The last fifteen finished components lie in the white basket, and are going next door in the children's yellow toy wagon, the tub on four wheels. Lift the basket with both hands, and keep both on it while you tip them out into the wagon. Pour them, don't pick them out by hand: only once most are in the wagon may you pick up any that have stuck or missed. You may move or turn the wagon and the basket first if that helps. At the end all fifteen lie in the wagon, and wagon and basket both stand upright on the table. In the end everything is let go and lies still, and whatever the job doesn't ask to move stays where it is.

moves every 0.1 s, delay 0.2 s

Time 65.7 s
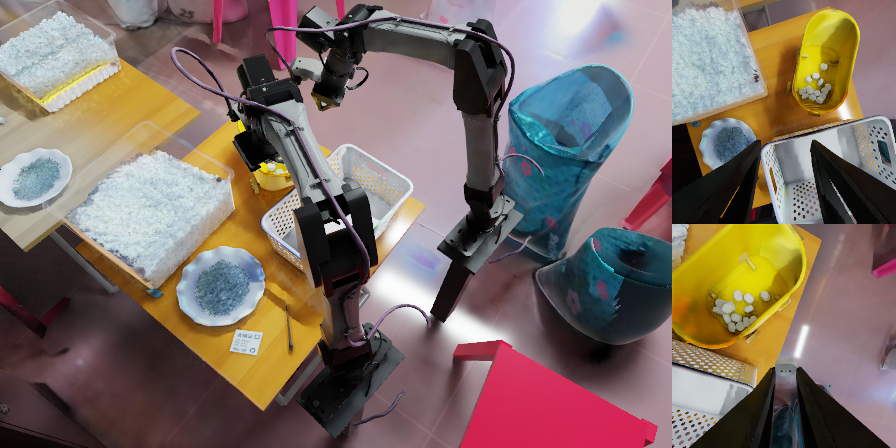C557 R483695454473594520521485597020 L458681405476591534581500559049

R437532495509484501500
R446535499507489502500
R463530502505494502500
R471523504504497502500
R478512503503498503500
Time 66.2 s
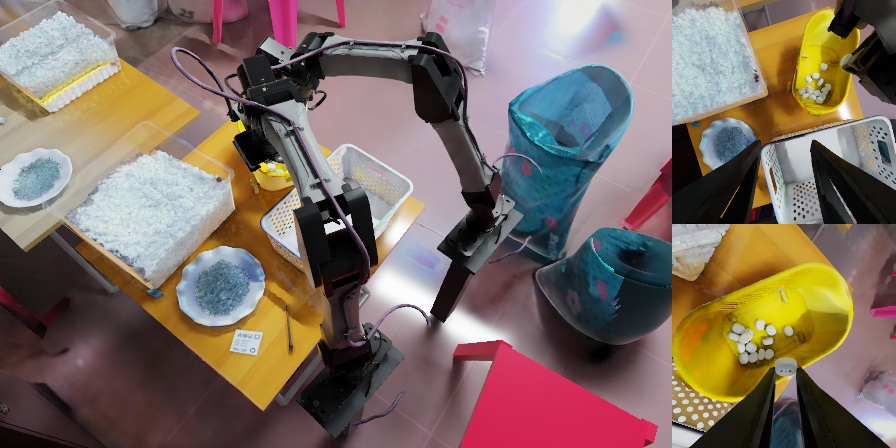C557 R465708449473594520500479598020 L458681405476591534581500559049

R480505503503499504500
R483502502503499504500
R483502502503499504500
R484503502502499503500
R484503502502499503500
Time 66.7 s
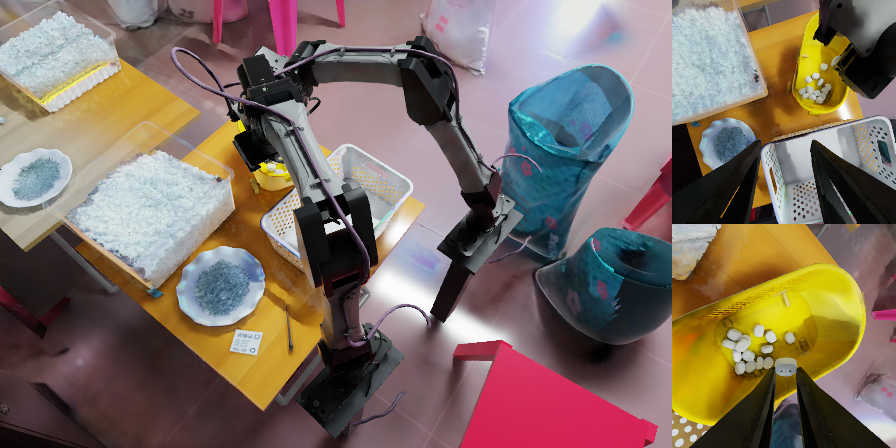C557 R463710450473594521499478598020 L458681405476591534581500559049

R487503501502499503500
R492504500
R497502500
R500502501
R502503500
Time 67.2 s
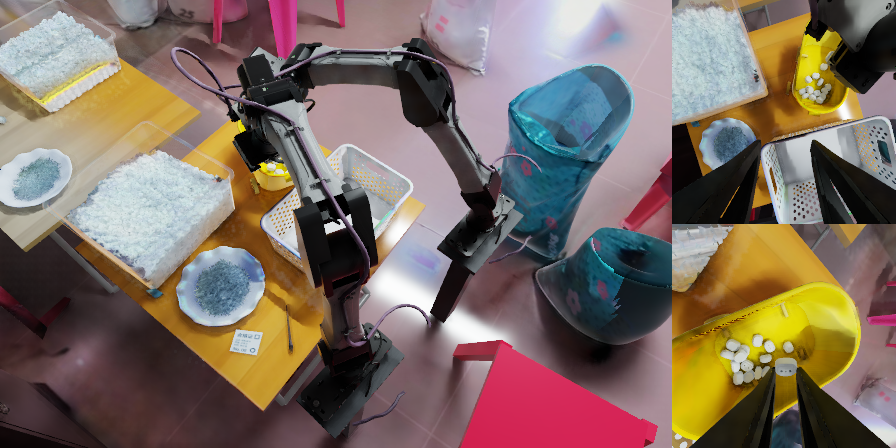C557 R459710450469592522499476597020 L458681405476591534581500559049

R502504500
R502504500
R502503500
R502503500
R502501500
R502501500
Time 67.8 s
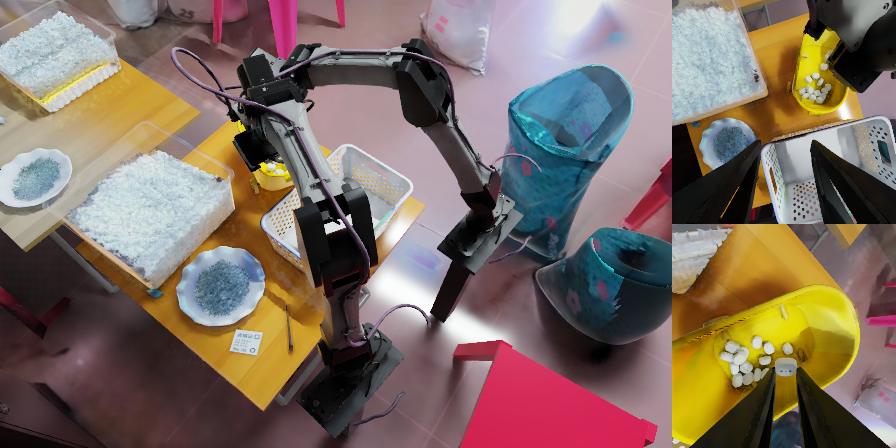C557 R458711450469592523499476597020 L458681405476591534581500559049

R502501500
R502501499
R496510503500500500500
R490518507501501502500
R486531511
R485539513
R486535512501501501500
R488528512
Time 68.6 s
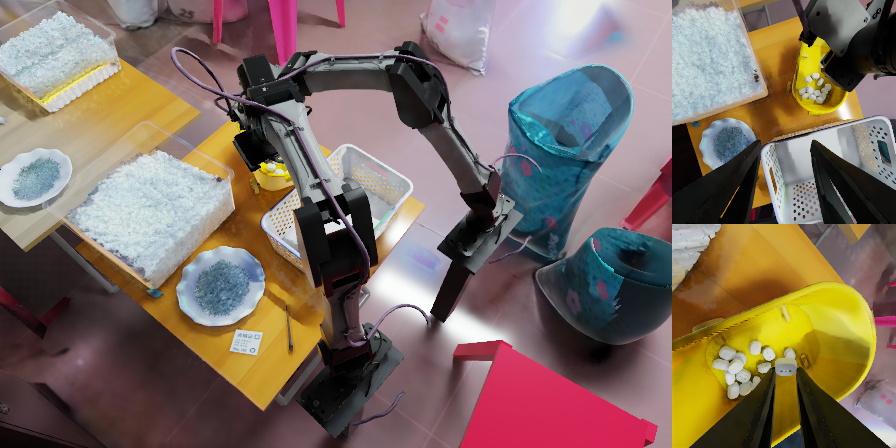C557 R456720451470593522498476597020 L458681405476591534581500559049

R491516510501501502500
R493507509501501502500
R494500507
R495498506
R495495506
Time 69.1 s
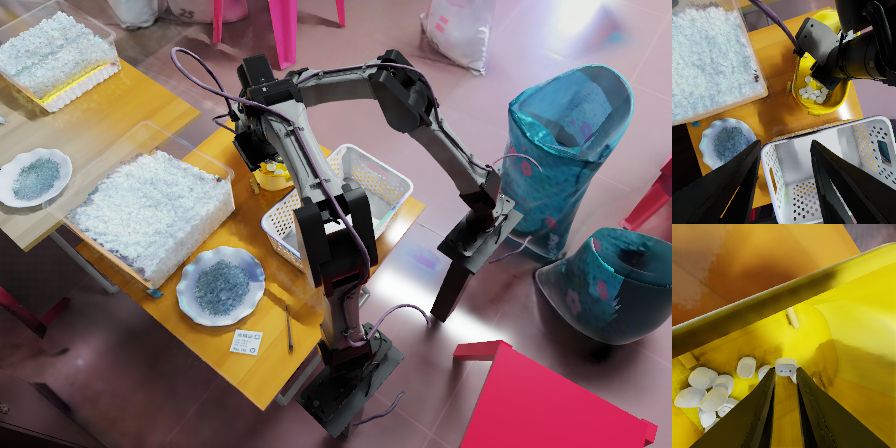C557 R455730453473594522498477597020 L458681405476591534581500559049

R495494506501501503500
R495493506501501503500
R495494506501501503500
R495494505
R495494504
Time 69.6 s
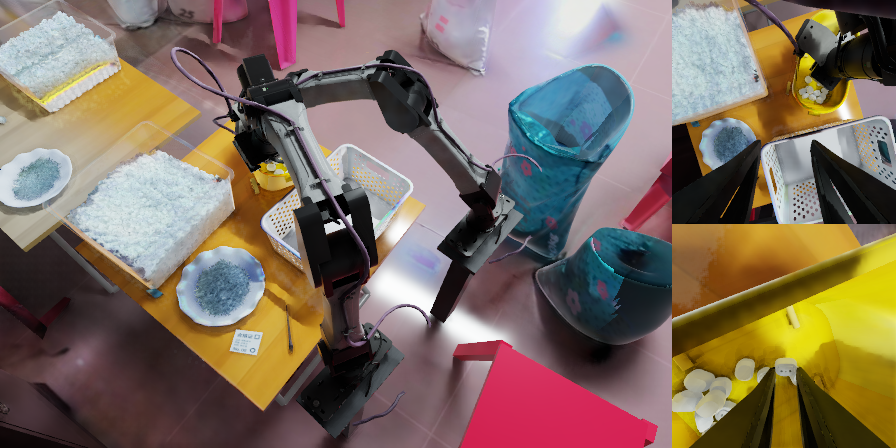C557 R455730453472594522498477597020 L458681405476591534581500559049

R496495502
R498498500
hold
hold
R501501499500500500517
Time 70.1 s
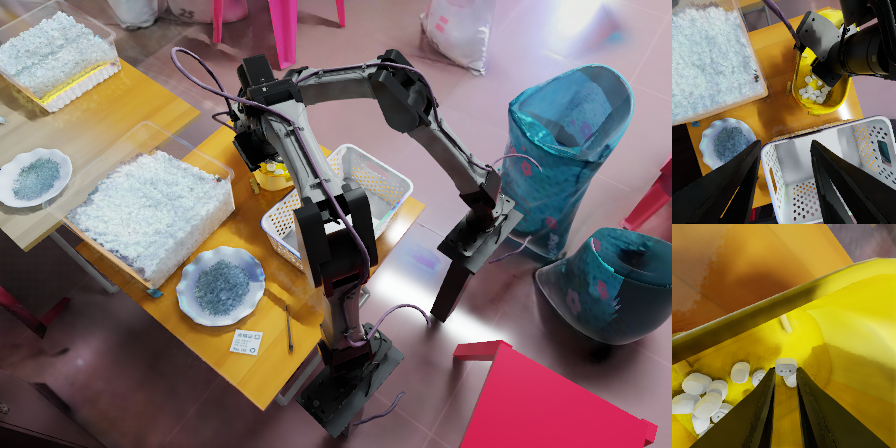C557 R454729454470593523499476597020 L458681405476591534581500559049

R501501499500500500517
R501501499500500500510
R501501499
R502502499
R502502499
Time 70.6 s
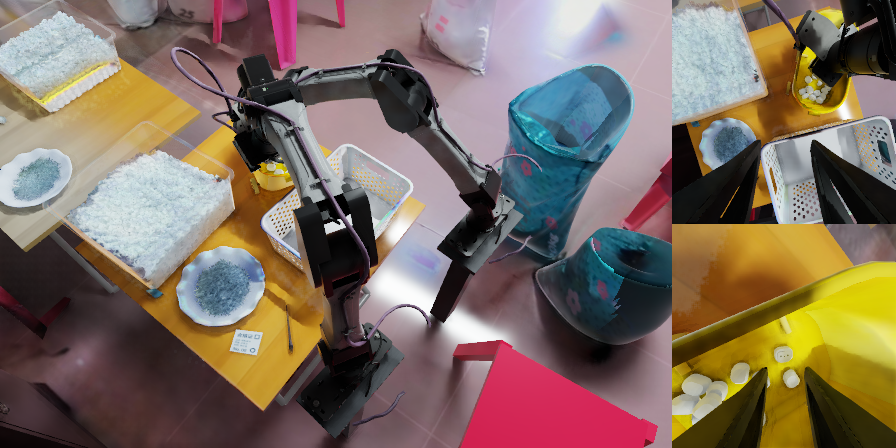C557 R453729454470593523499476597036 L458681405476591534581500559049

R508494495499500498500
R514485492498500496500
R521466488499500496500
R526446485
R529427484
R529418483
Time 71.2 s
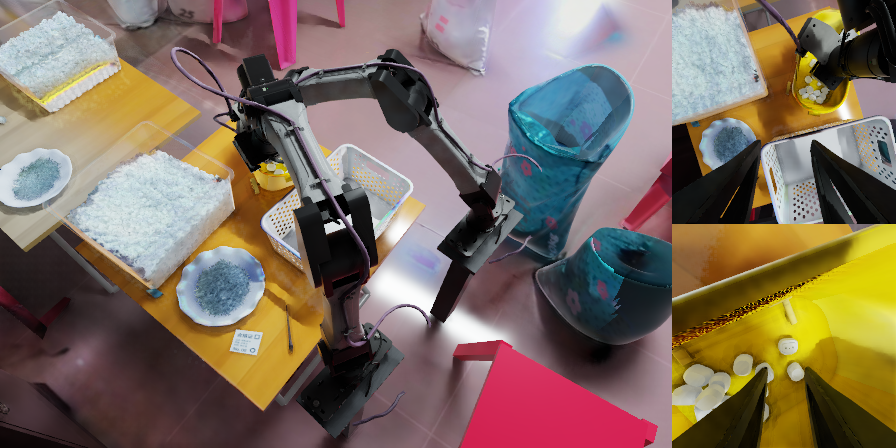C557 R458727453475595521498478598036 L458681405476591534581500559049

R530422482
R532431480
R528443482
R523446485499500499500
R516454489500500502500
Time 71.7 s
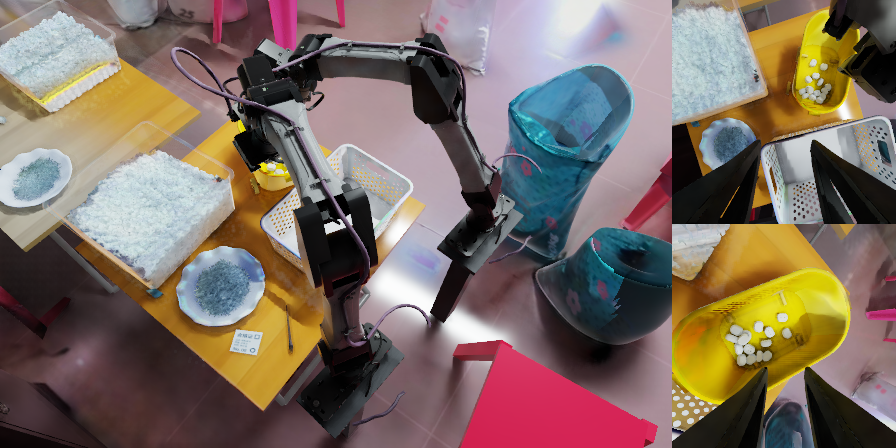C557 R467702448473594522499477597036 L458681405476591534581500559049

R512460491501500503500
R508469492501500503500
R505475493501500503500
R504478494501500503500
R504479494501500503500
